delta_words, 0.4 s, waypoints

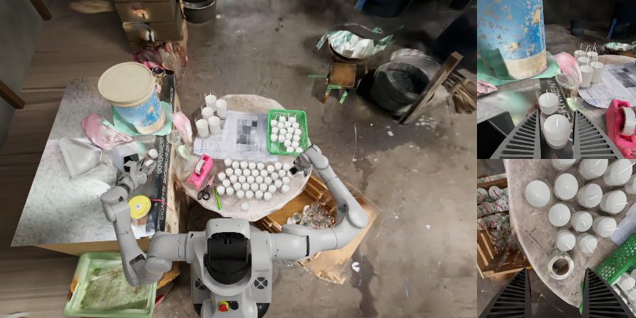R 382 1332 646, 12 96 25, -60 -13 79, 87. L -460 1178 608, 17 53 83, 98 1 -20, 53. Camera 1453, 1 88 47, 100 -1 0

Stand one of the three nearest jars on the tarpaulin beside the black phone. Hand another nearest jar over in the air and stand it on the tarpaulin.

R right 18 down 15 away 37 tipaway 1 ccw 1 tipright 1 open 1 L right 1 down 23 tipaway 0 close 10
